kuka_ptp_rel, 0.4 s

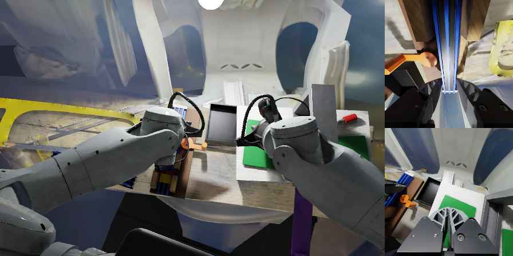R joints -51 -53 11 -100 82 42 -40, 382 -35 127, 36 23 -91, 57 -82 2, 0. L joints 87 -58 -46 -93 104 -28 -54, 354 168 40, 39 6 -92, -16 99 0, 26. Camera 88 22 992, 27 10 -96, 35 -94 0

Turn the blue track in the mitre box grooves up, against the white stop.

L: PTP_REL {A1 -0.82, A2 -0.53, A3 0.37, A4 1.67, A5 0.46, A6 0.08, A7 0.69}
L: GRIP(0.0)
